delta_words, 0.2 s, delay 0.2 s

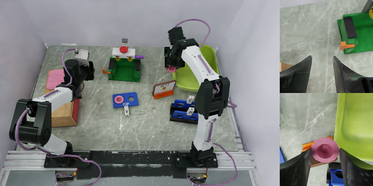R 199 780 629, 2 88 48, 100 -2 1, 49. L -237 797 614, 17 35 92, 98 0 -18, 41. Camera 946, 3 86 51, 100 -4 0

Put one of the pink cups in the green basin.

R right 44 up 20 away 27 tipaway 5 tipleft 1 close 12 L right 0 close 1
